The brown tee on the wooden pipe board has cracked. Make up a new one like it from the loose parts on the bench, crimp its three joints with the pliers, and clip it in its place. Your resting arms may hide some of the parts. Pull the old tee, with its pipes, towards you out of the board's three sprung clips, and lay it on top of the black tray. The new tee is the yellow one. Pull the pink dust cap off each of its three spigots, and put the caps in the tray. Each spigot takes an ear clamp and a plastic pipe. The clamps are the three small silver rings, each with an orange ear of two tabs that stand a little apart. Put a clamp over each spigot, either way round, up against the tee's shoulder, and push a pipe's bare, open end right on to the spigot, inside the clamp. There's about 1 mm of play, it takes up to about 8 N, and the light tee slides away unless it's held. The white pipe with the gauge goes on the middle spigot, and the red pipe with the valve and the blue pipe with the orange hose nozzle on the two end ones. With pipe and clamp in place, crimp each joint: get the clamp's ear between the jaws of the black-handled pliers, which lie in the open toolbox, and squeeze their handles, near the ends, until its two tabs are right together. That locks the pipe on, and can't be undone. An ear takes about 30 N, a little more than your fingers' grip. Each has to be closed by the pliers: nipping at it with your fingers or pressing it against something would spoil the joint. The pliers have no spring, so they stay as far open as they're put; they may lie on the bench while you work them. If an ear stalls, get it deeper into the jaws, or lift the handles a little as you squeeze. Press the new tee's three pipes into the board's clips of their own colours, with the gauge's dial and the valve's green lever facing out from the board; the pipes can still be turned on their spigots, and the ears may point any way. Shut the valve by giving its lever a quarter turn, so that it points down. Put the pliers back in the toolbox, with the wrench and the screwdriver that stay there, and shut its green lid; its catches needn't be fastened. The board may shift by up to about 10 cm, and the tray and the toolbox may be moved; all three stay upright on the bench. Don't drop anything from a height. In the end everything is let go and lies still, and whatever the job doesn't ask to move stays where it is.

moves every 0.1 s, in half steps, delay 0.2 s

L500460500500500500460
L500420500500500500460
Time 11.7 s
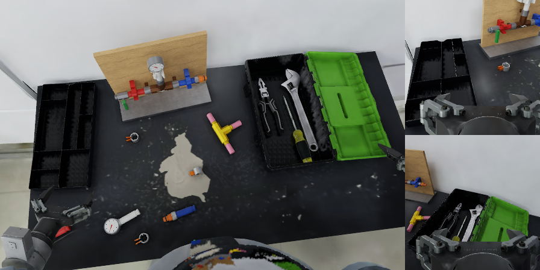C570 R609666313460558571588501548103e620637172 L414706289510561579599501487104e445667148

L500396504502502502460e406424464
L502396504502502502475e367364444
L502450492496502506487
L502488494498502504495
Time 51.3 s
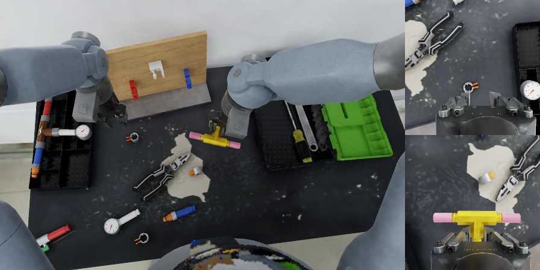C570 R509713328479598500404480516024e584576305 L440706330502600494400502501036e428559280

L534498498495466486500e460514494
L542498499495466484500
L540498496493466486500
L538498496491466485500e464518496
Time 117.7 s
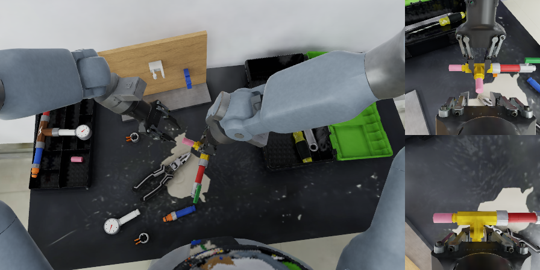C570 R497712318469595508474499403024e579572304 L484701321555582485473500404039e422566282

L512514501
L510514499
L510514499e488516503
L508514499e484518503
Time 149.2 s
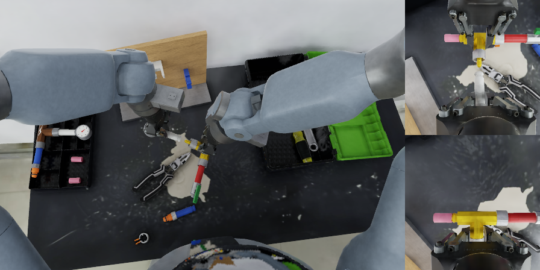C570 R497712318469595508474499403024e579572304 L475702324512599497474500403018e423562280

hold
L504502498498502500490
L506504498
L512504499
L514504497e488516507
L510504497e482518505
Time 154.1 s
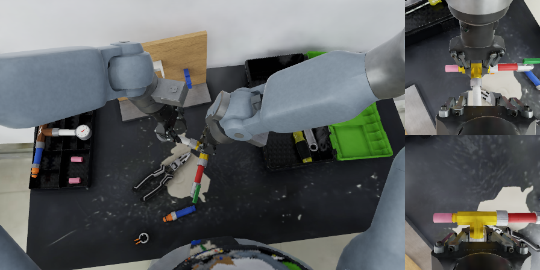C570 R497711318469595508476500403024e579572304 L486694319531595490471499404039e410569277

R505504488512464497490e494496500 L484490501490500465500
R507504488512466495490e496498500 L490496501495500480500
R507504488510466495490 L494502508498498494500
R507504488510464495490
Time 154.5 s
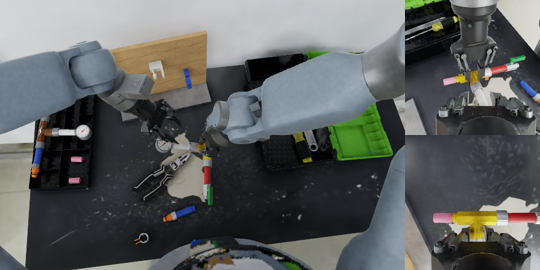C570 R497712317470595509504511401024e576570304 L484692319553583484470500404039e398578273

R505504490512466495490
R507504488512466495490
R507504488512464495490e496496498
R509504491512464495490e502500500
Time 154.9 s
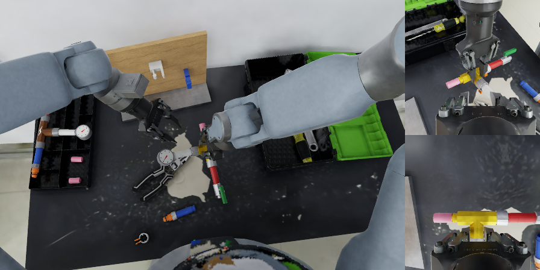C570 R498712315470595510530519407024e574568303 L484692319554583483470500405039e397579272

R505504488510466497490
R505504486510466495490
R509504491512466493490
R507502490512464495490e498498500
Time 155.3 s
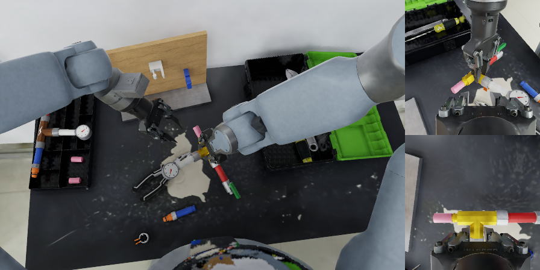C570 R498712313470595511551525418024e573567303 L484692319554583483470500405039e397579273

R509504491512464495490e506504500
R505504490510466495490
R505504486510466495490
R507502490512466495490e496498500
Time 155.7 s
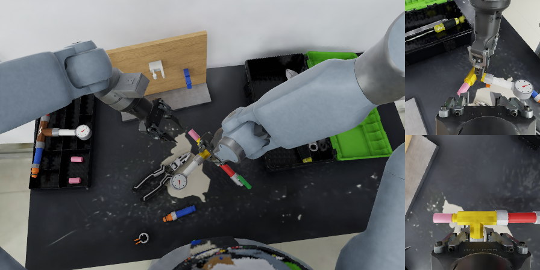C570 R499713312471595512571530437024e571565302 L484692319554583483470500405039e397579273

R507504490512466495490e502502502
R505504490510468495490 L504528498500500498500
R505504490508470495490 L508550497498500494500
R506502494508478495490 L504550494
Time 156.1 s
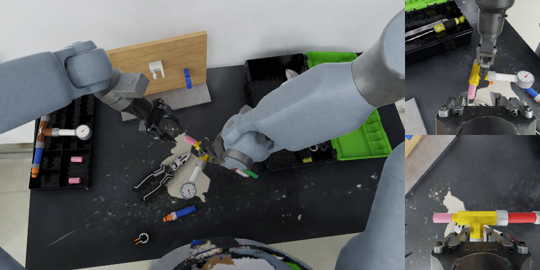C570 R499713310471595513587532462024e569564302 L485693319554582484470501405039e397580273

R504502498504490498490e504504502 L504540498e509516517
Re514510505 L508532499500498498500
L506530496
L504526496498500498500
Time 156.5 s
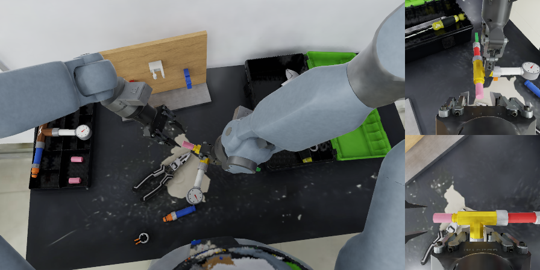C570 R500713309471595513591531472024e567563301 L486701318556581483470500405039e398584276

L502514500
L502510500
L504510500
L506512498
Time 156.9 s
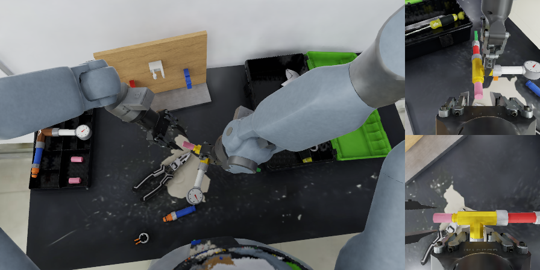C570 R500713309471595513591531472024e568564301 L487705318557580482470500405039e399587278

L504510498
L504510500
L504510500
L504508500
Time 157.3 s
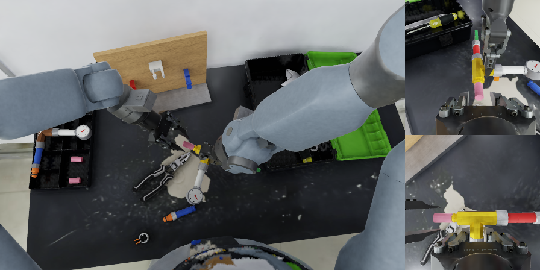C570 R500713309471595513591531472024e568564301 L488707317557580482470500405039e399588279

L502504500
hold
hold
hold
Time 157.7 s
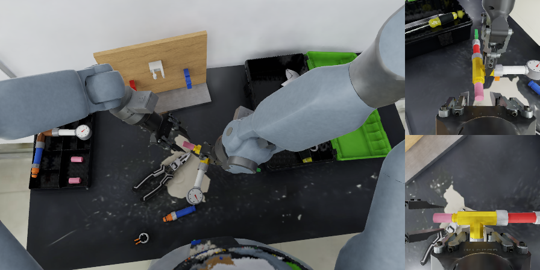C570 R500713309471595513591531472024e568564301 L489708317557580482470500405039e400588280

L500502502502500500461
L500500500500500500461
L500500498500500500473
L502500498500500500486
L502500498500500498486
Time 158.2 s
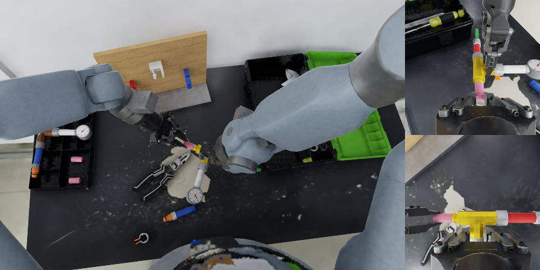C570 R500713309471595513591531472024e568564301 L489708318557580483470500404015e400588280

L500500498500500498486
L486494503
L469488508
L447482513500498502490
R508502500 L431480518
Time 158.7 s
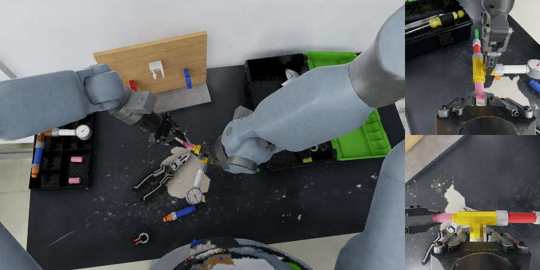C570 R500713309471595513591532473024e568564302 L488708317558580482470500405015e399588279

R506502500 L423492507500496504490
L424508497500492508490
L425512487500492508490
L455506489500496504490
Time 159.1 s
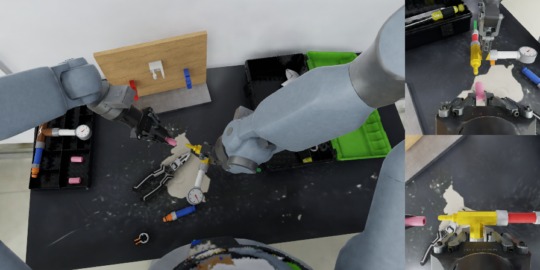C570 R501713309472595513591531472024e568564302 L474706319556581483472500404015e394587274

L455508487500494506490e487488479
L443510484500494508490e486484473
L427514483500492508490
L455508489500494504490
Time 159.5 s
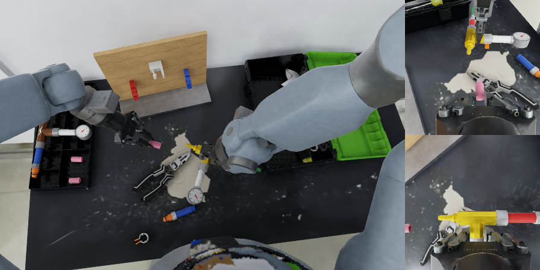C570 R501713309472595513591531472024e568564302 L461708317552584486477498403015e390585268

L455506487500494504490
L443510484502494506490
L427514483501490508490
L457508487500494506490
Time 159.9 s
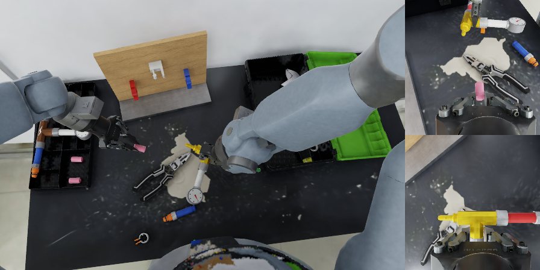C570 R500713309471595513591531472024e568564302 L450710315549586489481498402015e386584262

L457508489500494504490
L441510486502492506490
L427514481501490508490e484492465
L457508489500494504490e495490484
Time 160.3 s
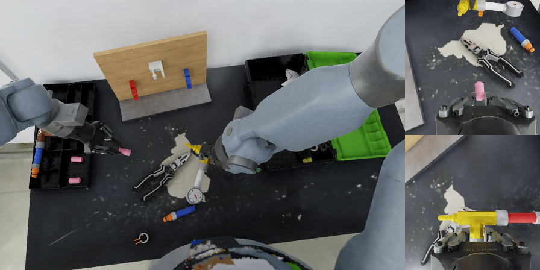C570 R500713309471595513591531472024e568564301 L440712313546588491486498401015e383584257

L457506489500494504490
L439510488502492506490
L425514485501490508490
L454508493502494504490
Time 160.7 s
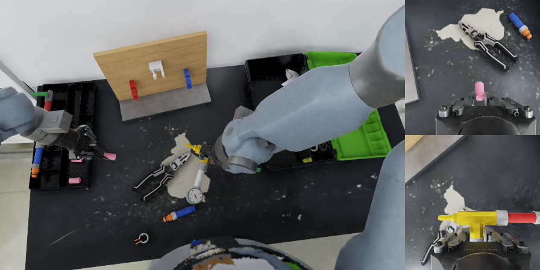C570 R500713309471595513591531472024e568564301 L428715310542591494492498400015e380583252

L454508493502494504490
L438510490502492506490
L425514485501488508490
L452508493502492504490
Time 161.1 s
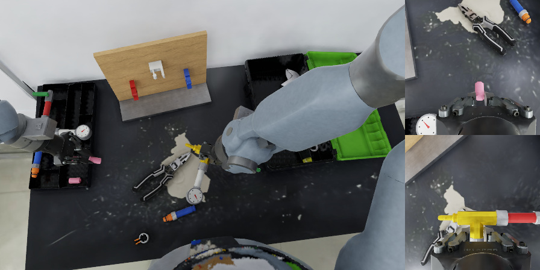C570 R500713309471595513591531472024e568564301 L418716308539592497495498400015e378584247

L462516494502494502490
L460524496502496504490e498504500
L459528489500494504490e498504500
L466522492500496504490
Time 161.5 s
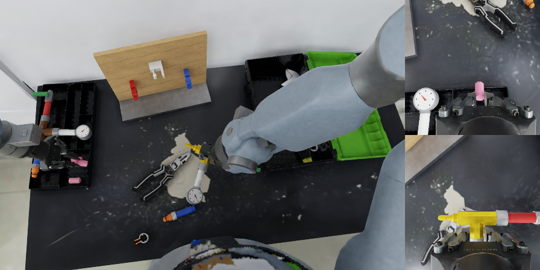C570 R500713309471595513591531472024e568564301 L408719307536593500500500400015e376585243

L480512497
L490514495
L496518498
L496520498
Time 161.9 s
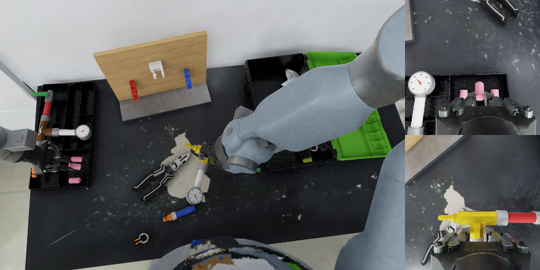C570 R500713309471595513591531472024e568564301 L403723305534594501502500400015e376586243

L496516500
L496512502
L496512502
L498512502
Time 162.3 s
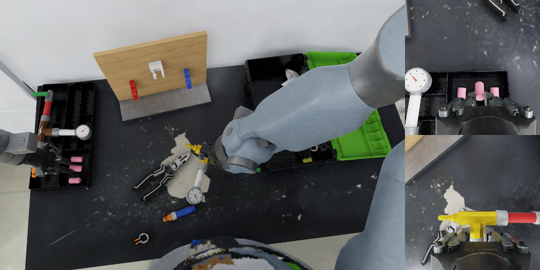C570 R500713309471595513591531472024e568564301 L403727305534594500503499400015e376588244

L498512500
L498508500
hold
hold
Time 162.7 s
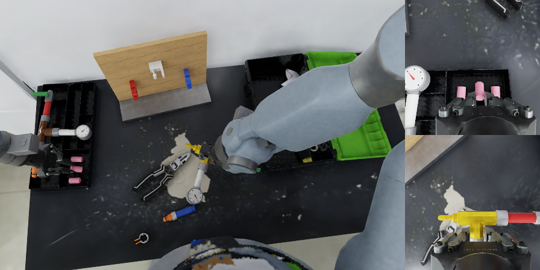C570 R500713309471595513591531472024e568564301 L402729305534594500503499400015e376589246

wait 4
L500500502502498500514
L500500500502498500511
L502498498500500500509
L502500496
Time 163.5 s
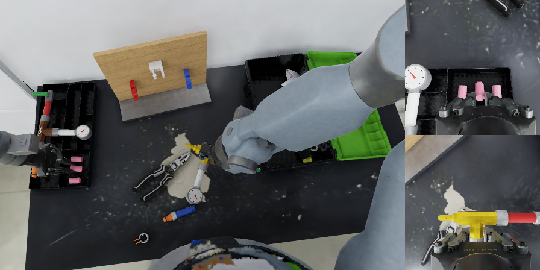C570 R500713309471595513591531472024e568564301 L402729305534594502503501400020e376589246

hold
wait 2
L513458485498498504500
L528416474498496508500
L552428467499498510500
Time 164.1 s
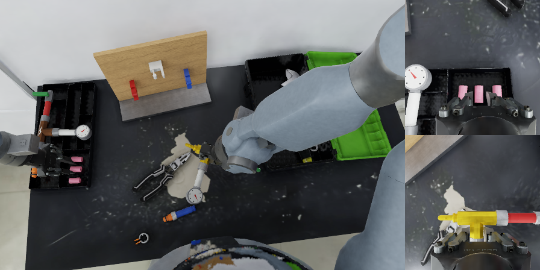C570 R500713309471595513591531472024e568564301 L402728305533594501504500400025e376588244

L561466452497498512500
L566484442493498512500
L546488463496500508500e514470501
L546490463498500508500e516470505
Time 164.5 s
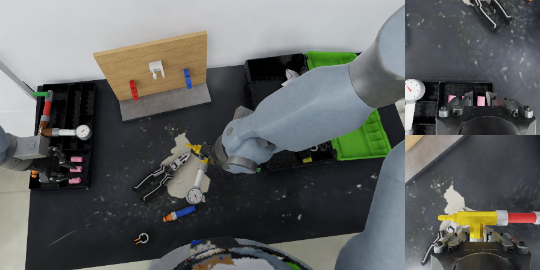C570 R500713309471595513591531472024e568564301 L411717296523597500508498400025e377579236

L549494455495496514500
L566490444495496514500
L549492461498500508500
L549496461496498508500
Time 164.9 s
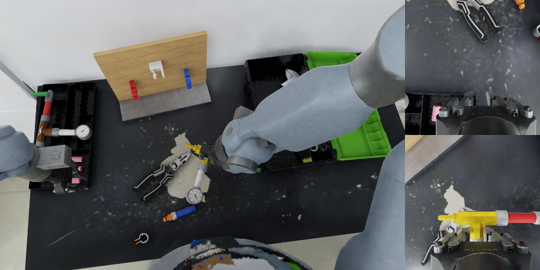C570 R500713309471595513591531472024e568564301 L418715290515599498510497401025e379574237

L551498461495492514500
L565498448495492514500
L547498459496496508500e537468546
L547502459495496510500e546466561
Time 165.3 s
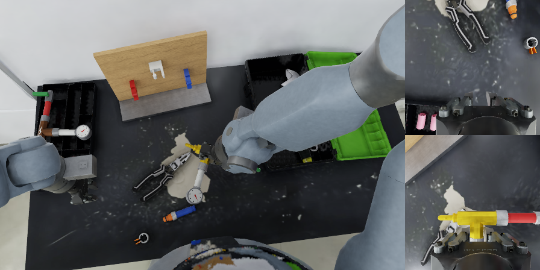C570 R500713309471595513591531472024e568564301 L427714283506600496516495401025e382572241

L545504457497490516500
L564506442495490514500
L547504459495494510500e560478574
L541504460495496512500e581474585
